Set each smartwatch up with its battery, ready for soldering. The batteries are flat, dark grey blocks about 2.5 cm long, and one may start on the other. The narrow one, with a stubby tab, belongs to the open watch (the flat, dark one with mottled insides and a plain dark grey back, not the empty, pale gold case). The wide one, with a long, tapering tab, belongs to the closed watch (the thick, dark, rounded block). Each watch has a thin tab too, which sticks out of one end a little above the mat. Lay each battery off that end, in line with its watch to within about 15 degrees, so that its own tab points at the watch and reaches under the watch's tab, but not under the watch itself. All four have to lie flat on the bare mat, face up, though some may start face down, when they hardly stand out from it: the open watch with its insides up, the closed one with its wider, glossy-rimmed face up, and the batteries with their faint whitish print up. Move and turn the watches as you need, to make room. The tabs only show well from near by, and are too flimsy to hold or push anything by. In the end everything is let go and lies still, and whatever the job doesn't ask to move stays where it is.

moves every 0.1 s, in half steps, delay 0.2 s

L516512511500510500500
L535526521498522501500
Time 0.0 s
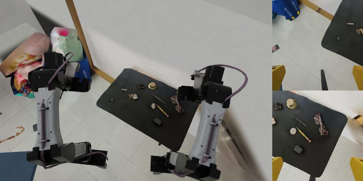C558 R573652340504588548600501491094 L436651352503587549600500493094

L551540531498534501500
L560548538497540502500
L549538528498534501500
L551538527499536503500
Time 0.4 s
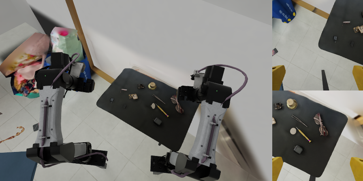C558 R573652340504588548600501491094 L442657356509588547598501480094

L555538531501538502500
L552536529498534501500
L554542529498534501500
L558544534501536502500
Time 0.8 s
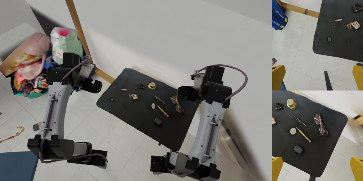C558 R573652340504588548600501491094 L450663361516589544593501464094

L554540529500534500500
L556544528498536501500
L561544532500538500500
L560542531500536500500
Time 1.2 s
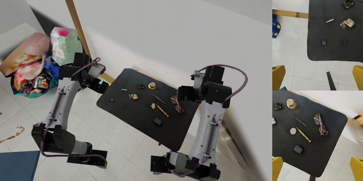C558 R573652340504588548600501491094 L458670366522589540586502449094

L560546531500536500463
L562548534500536500463
L563548531500536500483
L565548532500536500500
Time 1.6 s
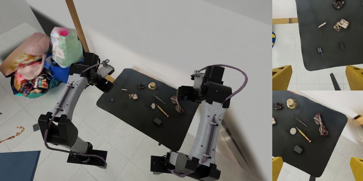C558 R573652340504588548600501491094 L467677372528589536576502435058

L566542536503538498500
L568538540505538497500
L569534544507536496500
L572528546508536495500
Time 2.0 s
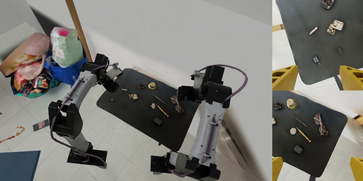C558 R573652340504588548600501491094 L476689377532591527563500423058

L573526548508536495500
L573528548508536495500
L573528548508536495500
L573528548510536494500
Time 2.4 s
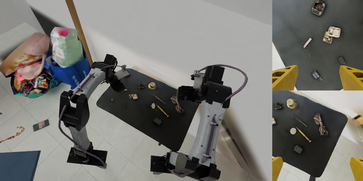C558 R573652340504588548600501491094 L486697383537591521550500413058

L573530548510534494500
L573530548509534492500
L573530548509534492500
L572534546509534492500
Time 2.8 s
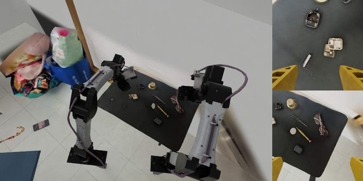C558 R573652340504588548600501491094 L496705390540590516535501406058

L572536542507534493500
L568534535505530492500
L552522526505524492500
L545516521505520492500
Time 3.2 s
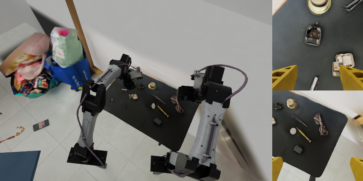C558 R573652340504588548600501491094 L506713397544589511521502402058

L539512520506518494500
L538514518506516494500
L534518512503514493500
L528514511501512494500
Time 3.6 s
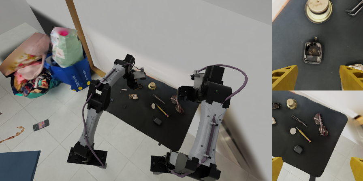C558 R573652340504588548600501491094 L511717400546589509513503401058

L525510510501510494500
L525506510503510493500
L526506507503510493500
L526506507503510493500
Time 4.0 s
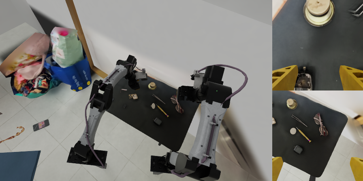C558 R573652340504588548600501491094 L513721401546588507510503401058

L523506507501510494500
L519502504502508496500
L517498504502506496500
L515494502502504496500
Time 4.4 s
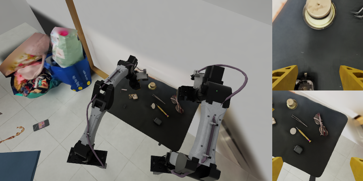C558 R573652340504588548600501491094 L515723402547588506507503400058

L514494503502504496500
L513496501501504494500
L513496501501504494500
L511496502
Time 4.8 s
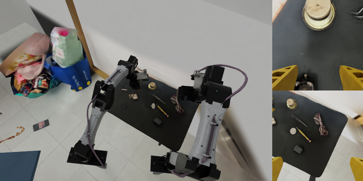C558 R573652340504588548600501491094 L515722402547588506507503400058

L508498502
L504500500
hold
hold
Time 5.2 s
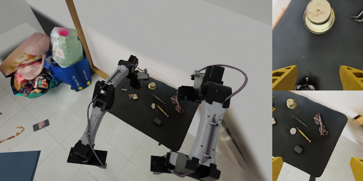C558 R573652340504588548600501491094 L517722403549587506506504400058

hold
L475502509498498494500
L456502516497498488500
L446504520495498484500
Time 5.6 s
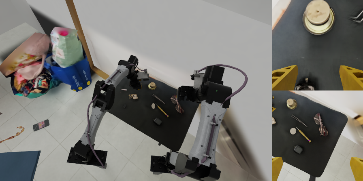C558 R573652340504588548600501491094 L517722402550586506505504400058

L444504519494496487500
L451504517495496489500
L464508507495498489500
L469510503495500489500
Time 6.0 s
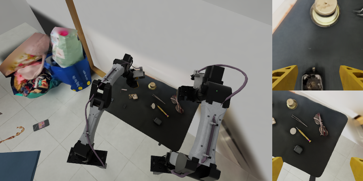C558 R573652340504588548600501491094 L510721406556583506507502400058

L467512504494498490500
L468508506495498492500
L470510505496498493500
L472510504496498493500
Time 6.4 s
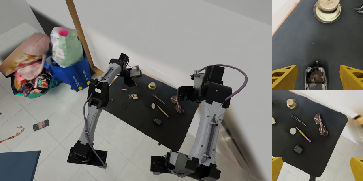C558 R573652340504588548600501491094 L507721407560580505507501400058

L472508504496498493500
L473510503497498495500
L478512502
L483512499
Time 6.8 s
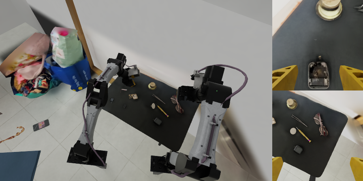C558 R573652340504588548600501491094 L504721408563578504507500400058

L486512497
L485512498
L485512498
L487510499
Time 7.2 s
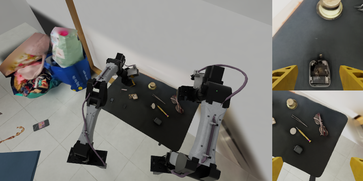C558 R573652340504588548600501491094 L504721408563577504506500400058

L491508501
L496502500
hold
hold
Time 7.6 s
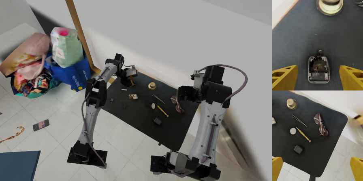C558 R573652340504588548600501491094 L502722408563577504508499400058

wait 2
L501512502
L503520501
L501528497
L500524496
L501520494
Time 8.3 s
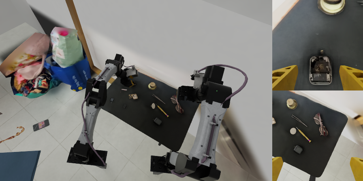C558 R573652340504588548600501491094 L502724409564577505507500400058

L505518497
L505520497
L507520496
L507522493
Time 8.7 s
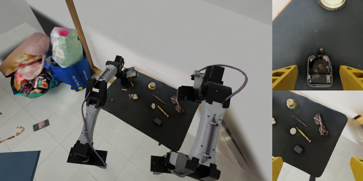C558 R573652340504588548600501491094 L502726409564577505507500400058

L507518493
L507512493
L508508495
L507506496
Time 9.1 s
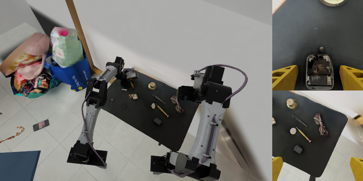C558 R573652340504588548600501491094 L502729408564577505507500400058

L508506495
L508506495
L507504496
L503504498
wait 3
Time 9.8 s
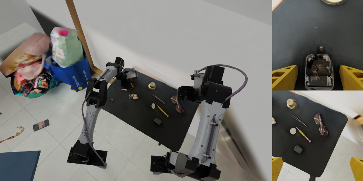C558 R573652340504588548600501491094 L502730408563577504508499400058

hold
L503498501500502500472
L503498501500502500472
L501496502500502500488
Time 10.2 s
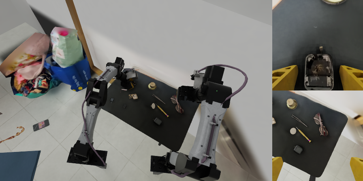C558 R573652340504588548600501491094 L502730408563577504508499400043

L501496502502502499493
L502496503502500499493
L501496502502500499493
L501482502
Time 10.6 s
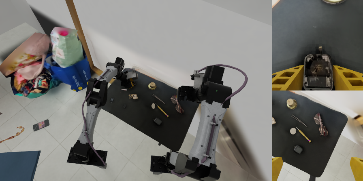C558 R573652340504588548600501491094 L502730408563577504508498400038

L501468502506500498490
L501446502510500496490
L501426502512500497490
L501394480511496498490
L502362458512490500490
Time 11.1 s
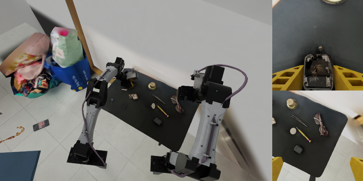C558 R573652340504588548600501491094 L502730408563577503508498400037

L504368440512486500490
L505392433513480501490
L500434422505476504490
L494466413497474507490
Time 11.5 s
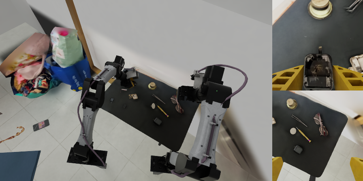C558 R573652340504588548600501491094 L504715399564577509511503401037

L491476437496478505490
L490472440499478503490
L490468435504476502490
L491466430503476501490
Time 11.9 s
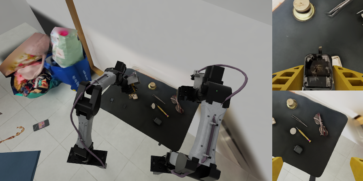C558 R573652340504588548600501491094 L505715386561579512520500402037

L495464429504476500490
L493470426503476498490
L492474420502476499490
L491490423502476499490
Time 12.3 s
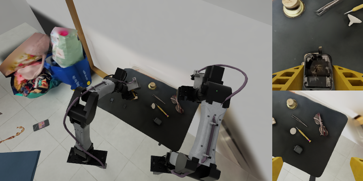C558 R573652340504588548600501491094 L505713373559579517528500404037

L491504427503476498490
L489516431502478499490
L487532446500480500490
L487536468502484499490
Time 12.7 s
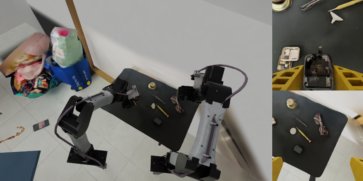C558 R573652340504588548600501491094 L506716359559578521535499406037

L485536481502486499490
L486532483502488499490
L489524486501490502490
L488528489499492503490
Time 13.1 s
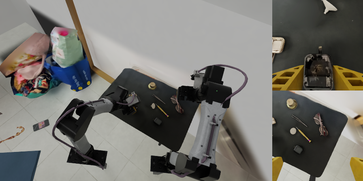C558 R573652340504588548600501491094 L506722355559577524539499408037

L488526496499492503490
L488528496499494503490
L488524496499494503490
L488522496
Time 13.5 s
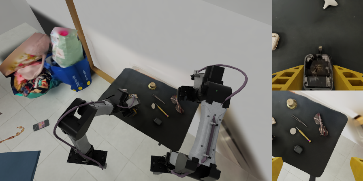C558 R573652340504588548600501491094 L506725354559577524540498408037

L488522496
L488522496
L488516496
L488510496
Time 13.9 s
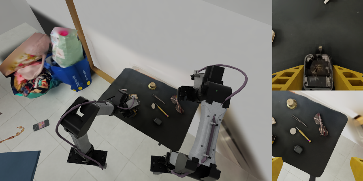C558 R573652340504588548600501491094 L506729354559577524540498408037

L489504498
L489504498
L489504498
L489504498
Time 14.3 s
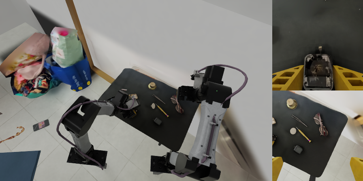C558 R573652340504588548600501491094 L505729354559577524540498408037

L492502498
L491502496
L491500496
L493500497
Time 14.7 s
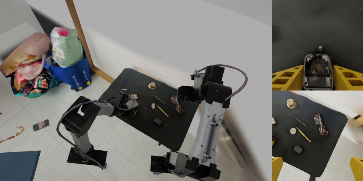C558 R573652340504588548600501491094 L505730354559577525541498409037

L494500499
L496500498
L496500498
hold
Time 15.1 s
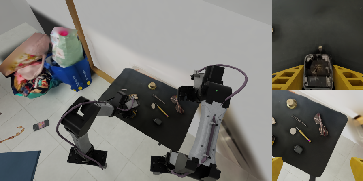C558 R573652340504588548600501491094 L505730354558577526542499409037

hold
hold
hold
L500500500500502500525
L500500500500502500525
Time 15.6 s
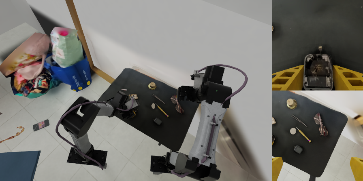C558 R573652340504588548600501491094 L504730353558577526542499409037

L501500502502500499515
hold
hold
hold
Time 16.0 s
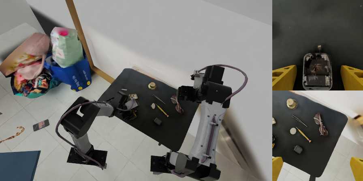C558 R573652340504588548600501491094 L504730353558578526542499409061

L502486503505500497500
L502472503508500495500
L502450503513500491500
L507432507519502488500
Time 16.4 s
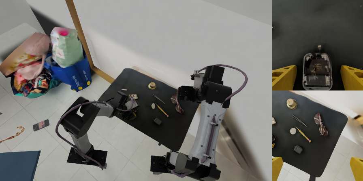C558 R573652340504588548600501491094 L503729352557577527543500410061

L501436516508492495500
L489456519494482502500
L485474524484474508500
L491468541485468507500
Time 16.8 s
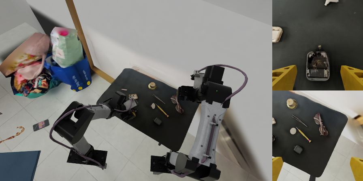C558 R573652340504588548600501491094 L501725351555579528545500411061

L491466549488464508470
L487474546487462509470
L483484544484462512486
L483490544483460514500
